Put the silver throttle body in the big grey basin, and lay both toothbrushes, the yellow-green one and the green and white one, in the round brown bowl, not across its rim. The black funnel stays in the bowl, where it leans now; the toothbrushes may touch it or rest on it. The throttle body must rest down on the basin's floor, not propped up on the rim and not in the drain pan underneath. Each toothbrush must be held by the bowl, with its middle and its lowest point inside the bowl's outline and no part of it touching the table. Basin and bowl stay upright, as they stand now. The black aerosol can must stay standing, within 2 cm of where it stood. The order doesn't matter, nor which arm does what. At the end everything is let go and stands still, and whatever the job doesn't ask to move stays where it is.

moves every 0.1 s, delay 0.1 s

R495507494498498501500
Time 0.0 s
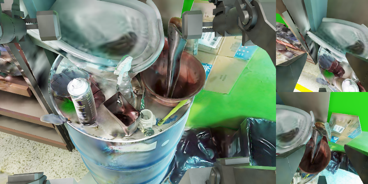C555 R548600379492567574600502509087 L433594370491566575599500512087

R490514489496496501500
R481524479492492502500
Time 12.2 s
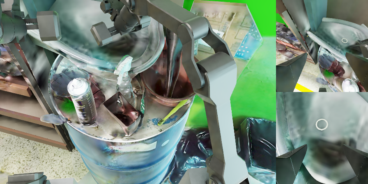C555 R484632403464584539579505561074 L433594370491566575599500512087

R545493481507476480493
R539495483507478482500
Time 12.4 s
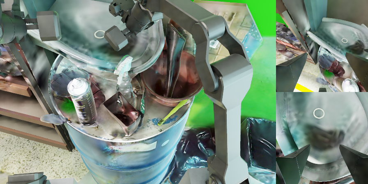C555 R495629399470587538568492573065 L433594370491566575599500512087

R535498481506477482490
R534500478506476481500
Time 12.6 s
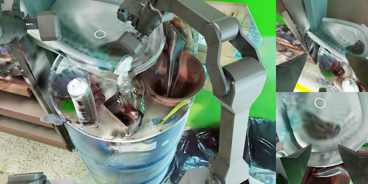C555 R502629396474589538554481582058 L433594370491566575599500512087

R532504469505473478489
R530509461504471476495
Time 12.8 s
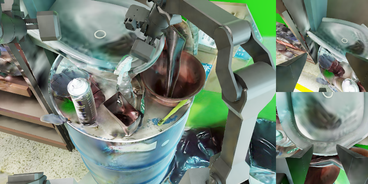C555 R510629392479590537536471589051 L433594370491566575599500512087

R520516450501469475487
R513522442500468475495
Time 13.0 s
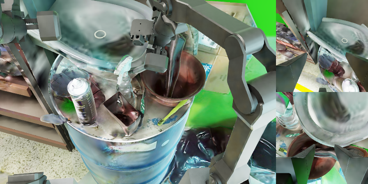C555 R515630384486592536510465593042 L433594370491566575599500512087

R506527437498470476489
R503528438498472477500
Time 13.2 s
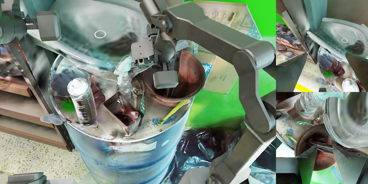C555 R518635371494594534483466592034 L433594370491566575599500512087

R503529447498475479491
R506531457499477481500
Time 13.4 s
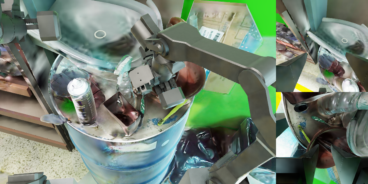C555 R519640359502595532461471587027 L433594370491566575599500512087

R509539471501481484493
R511546480502482485500
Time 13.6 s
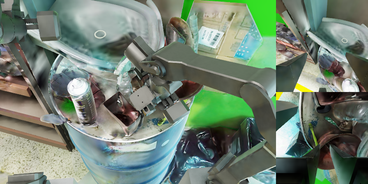C555 R521647352509594533445477580023 L433594370491566575599500512087

R511547492502488490500
R508545500501493494500
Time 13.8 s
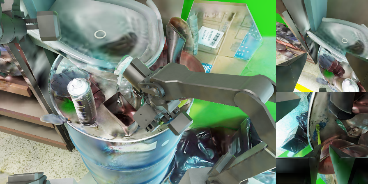C555 R523656349514592536434481573019 L433594370491566575599500512087

R505535504501497498500
R503527504
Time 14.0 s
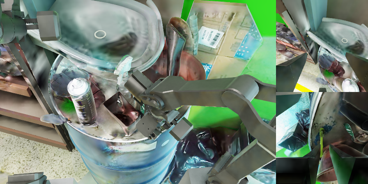C555 R524665349515591538431483570019 L433594370491566575599500512087

R501514502
R500504501
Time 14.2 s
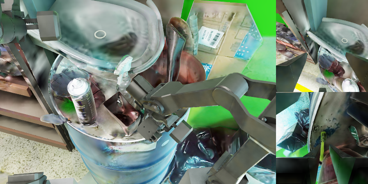C555 R525669350515591538430482569019 L433594370491566575599500512087

hold
hold
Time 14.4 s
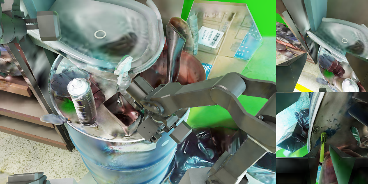C555 R525670350515591538430483569019 L433594370491566575599500512087

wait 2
R501508501
R502517502499501500500
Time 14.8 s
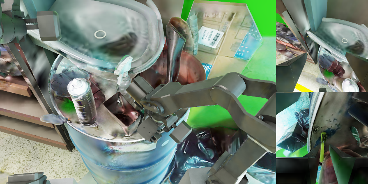C555 R525670350515591538430483569019 L433594370491566575599500512087

R502515501
R500508500
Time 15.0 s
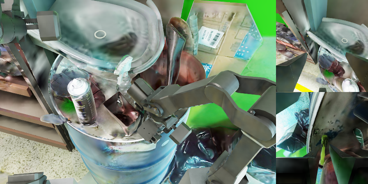C555 R525673350515591538431483570019 L433594370491566575599500512087

R500505500
R500505500
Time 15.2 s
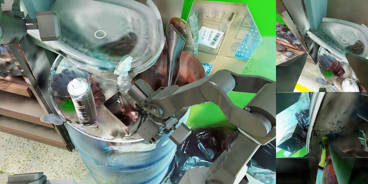C555 R525675350515592537431483570019 L433594370491566575599500512087

R500503499
R501502499
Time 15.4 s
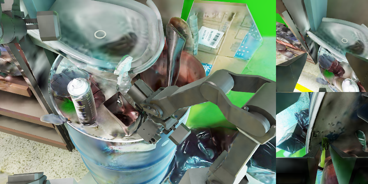C555 R525675351515591538431483570020 L433594370491566575599500512087

R501502499
R501502499
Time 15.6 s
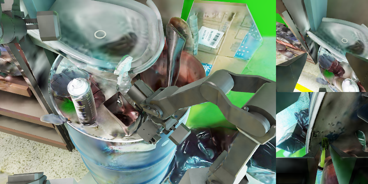C555 R525675351515591538430483570021 L433594370491566575599500512087

R501502499
R501502499
R501502499
R501502499
R501502499
R502502499
R501502499
R501502499
R501502499
R502502498500500500479
R503502497500500500479
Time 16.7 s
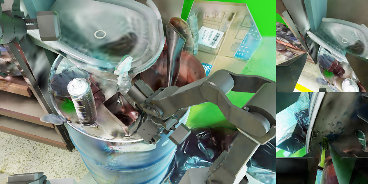C555 R526675350516591538430483570015 L433594370491566575599500512087

R502499498500501501490
R502498497500500500492
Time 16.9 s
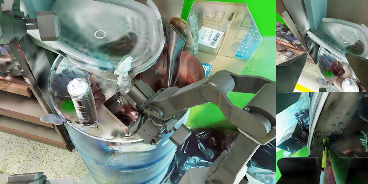C555 R526675350515591538430483570009 L433594370491566575599500512087

R501499498500500500492
R500500500500500500492
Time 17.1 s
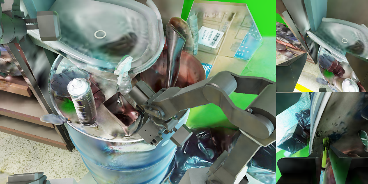C555 R526675349515592537431483570009 L433594370491566575599500512087

hold
hold
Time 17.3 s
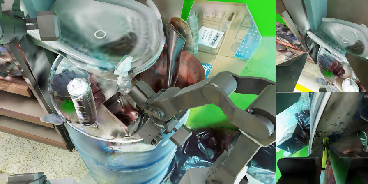C555 R526675349515592537431483570009 L433594370491566575599500512087

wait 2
R503493497500503500492
R506486494500506500492
R509479491500509500492
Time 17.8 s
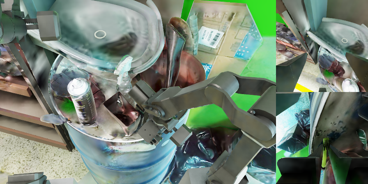C555 R527673349516592537432483572009 L433594370491566575599500512087

R511476489500509500492
R512468488500510500492
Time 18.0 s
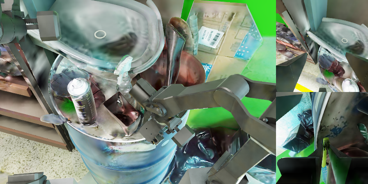C555 R529669347519592536437483576009 L433594370491566575599500512087

R514463486500510500492
R512453490500506500492
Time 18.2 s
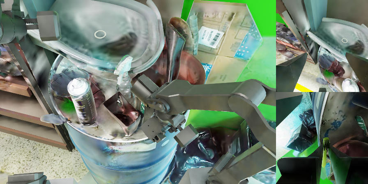C555 R531662344521592534442483580009 L433594370491566575599500512087

R509447494499502501492
R505452514495485504492
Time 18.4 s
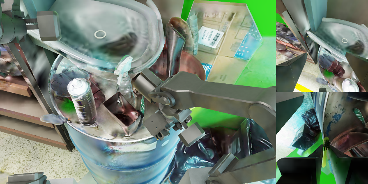C555 R534653343522592533446483582009 L433594370491566575599500512087

R504461531492470506492
R503481544491462507492
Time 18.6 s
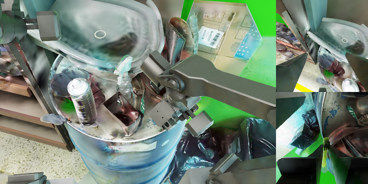C555 R535643346516594531437485576009 L433594370491566575599500512087

R504497549491464507492
R505506542492471506492
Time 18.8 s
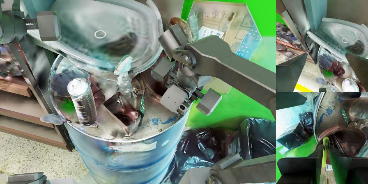C555 R535641356503596527420486558009 L433594370491566575599500512087

R503504533494477505492
R501502517497488503492
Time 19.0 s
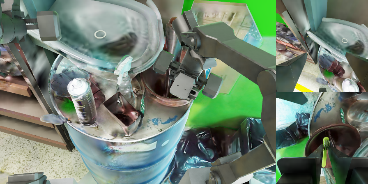C555 R535642364494597522411485542009 L433594370491566575599500512087

R500501505499496501492
hold
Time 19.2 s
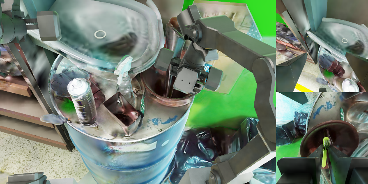C555 R535642367491598519408484536009 L433594370491566575599500512087

hold
hold
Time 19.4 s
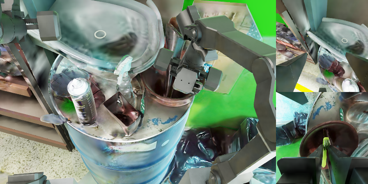C555 R535642367491598519408484536009 L433594370491566575599500512087

hold
R500510502499498501492
R500520504499495501492
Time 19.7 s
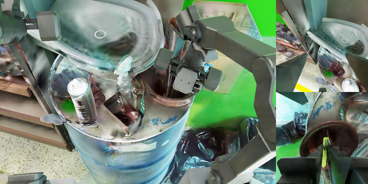C555 R535643367491598519408484536009 L433594370491566575599500512087

R499527504499495501492
R499530504499495501492
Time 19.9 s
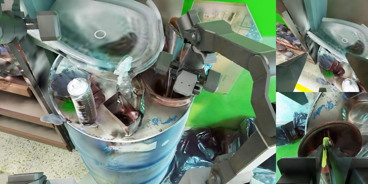C555 R535648368490598518407484533009 L433594370491566575599500512087

R500527503499497501492
R500523502
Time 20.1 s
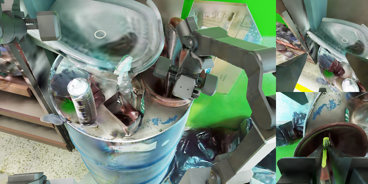C555 R535654368489598517406484531009 L433594370491566575599500512087

R499512501
R499504500
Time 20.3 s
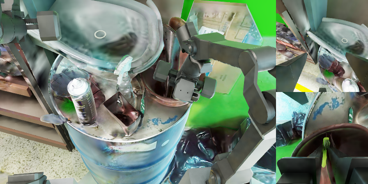C555 R535658368488598516406484530009 L433594370491566575599500512087

hold
hold
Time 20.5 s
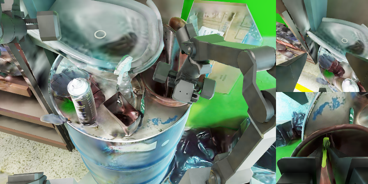C555 R535658368488598516406484530009 L433594370491566575599500512087

R500500500500500500514
R500499501500500500514
R500500500500500500513
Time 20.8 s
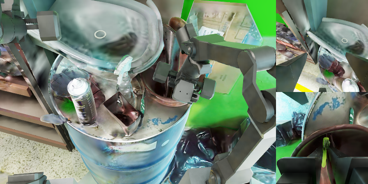C555 R535658368488598516406484530017 L433594370491566575599500512087

hold
hold
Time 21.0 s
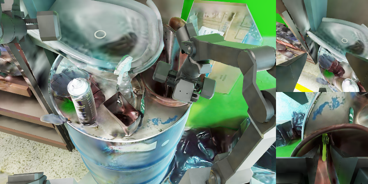C555 R535658368488598516406484530023 L433594370491566575599500512087

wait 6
R499488500
R499477499
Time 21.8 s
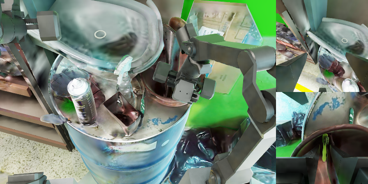C555 R535657369488598516406483530023 L433594370491566575599500512087

R486468492501500501500
R474467483501501503500
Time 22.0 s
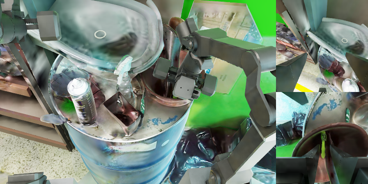C555 R534652368488598516406483530023 L433594370491566575599500512087

R459480481506503510500
R453496481510505516500
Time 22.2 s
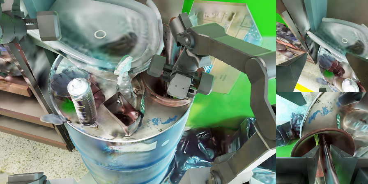C555 R528646364485597518407480531023 L433594370491566575599500512087

R453509482510506519500
R455511484510506518500
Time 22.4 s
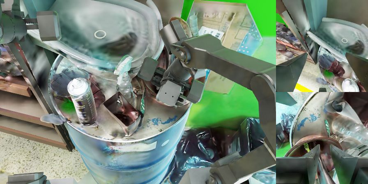C555 R518646360474593526411466532023 L433594370491566575599500512087

R470525489507505511500
R483538493504503505500
